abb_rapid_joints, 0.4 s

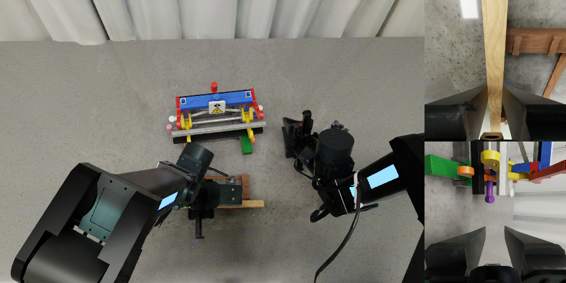R joints 7 126 36 61 -7 91, 443 -173 97, 84 23 -48, 49 2 87, 26. L joints -30 125 57 -14 17 63, 279 30 27, -4 -31 -95, 100 -8 -1, 15. Camera 148 36 761, 37 -4 -93, -9 -100 0
T_ROB_R: MoveAbsJ [6.6,125.6,36.1,60.6,-7.4,91.2], vmax, fine, tool0;
T_ROB_R: g_MoveTo 25.6;
T_ROB_L: MoveAbsJ [-30.4,125.5,57.5,-13.9,17.2,62.8], vmax, fine, tool0;
T_ROB_L: g_MoveTo 14.7;

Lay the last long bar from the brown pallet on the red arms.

T_ROB_R: g_MoveTo 26.3;
T_ROB_L: MoveAbsJ [-28.3,119.1,68.4,-31.4,17.3,63.4], vmax, fine, tool0;
T_ROB_L: g_MoveTo 0.0;
